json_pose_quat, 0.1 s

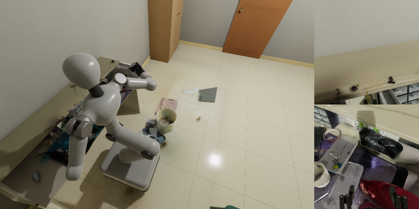R 257 -537 159, 71 38 -59, 48 -88 1, 69. L 395 69 162, 97 -16 -16, -18 -98 -11, 9. Camera -610 515 1236, 24 -61 -75, -93 -36 0
{"right": {"position": [0.257, -0.537, 0.159], "rotation": [0.109, -0.863, -0.221, -0.442], "gripper": 0.069}, "left": {"position": [0.395, 0.069, 0.162], "rotation": [0.019, 0.755, -0.104, 0.647], "gripper": 0.009}}

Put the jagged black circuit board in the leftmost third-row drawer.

{"left": {"position": [0.395, 0.067, 0.163], "rotation": [0.021, 0.754, -0.103, 0.649], "gripper": 0.005}}
